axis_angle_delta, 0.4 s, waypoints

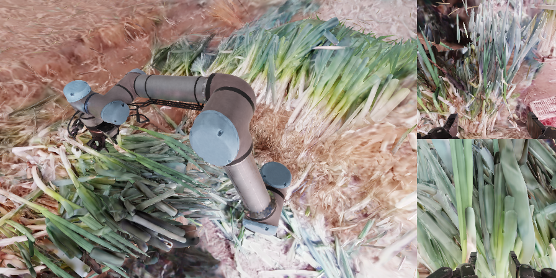R 651 -246 607, 4 0 -100, 4 100 0, 43. L 376 503 854, 52 -2 -85, 3 100 0, 88. Camera 24 8 1361, 30 -52 -80, -87 -50 0

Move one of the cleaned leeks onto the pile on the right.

right position: 2.9 2.7 -3.3; rotation: 0.08 1.00 0.02 2.5; gripper: 4.3
